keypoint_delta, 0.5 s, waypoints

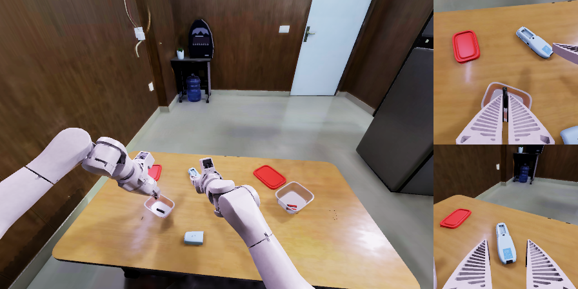R -73 576 564, -27 56 78, 94 -1 33, 76. L -252 588 465, 9 93 37, 97 0 -22, 8. Base. Camera 680, 0 58 81, 100 1 0

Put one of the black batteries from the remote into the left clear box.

R490482478509503509523505495 L499500499493500503505500500 B500500500
